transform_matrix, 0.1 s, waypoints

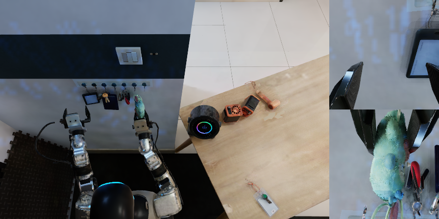R 400 -68 214, 100 5 8, -5 100 -3, 33. L 447 216 228, 100 9 5, 9 -99 -12, 80. Camera -56 -124 1121, 45 -5 -89, -13 -99 -1
right matrix: 0.081 -0.051 0.995 0.400 -0.029 0.998 0.054 -0.068 -0.996 -0.033 0.079 0.214; gripper: 0.033
left matrix: -0.040 0.091 0.995 0.447 -0.120 -0.989 0.085 0.216 0.992 -0.116 0.050 0.228; gripper: 0.080

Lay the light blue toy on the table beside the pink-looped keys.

right matrix: 0.111 -0.011 0.994 0.394 -0.083 0.996 0.021 -0.106 -0.990 -0.085 0.109 0.229; gripper: 0.000
left matrix: -0.046 0.088 0.995 0.446 -0.115 -0.990 0.082 0.216 0.992 -0.111 0.056 0.228
